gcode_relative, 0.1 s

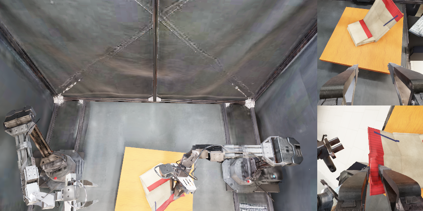R -137 -87 260, -67 35 -65, 74 36 -57, 11. L -137 224 298, 14 -80 -58, -99 -16 -1, 50. Camera -214 -6 1243, 44 -1 -90, 1 -100 2

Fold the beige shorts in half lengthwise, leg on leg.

T1 G91 G1 X3.1 Y7.4 Z14.2 A-1.5 B2.7 C-2.6 S0.0
T2 G91 G1 X0.0 Y0.0 Z0.0 A0.0 B0.0 C0.0 S49.6
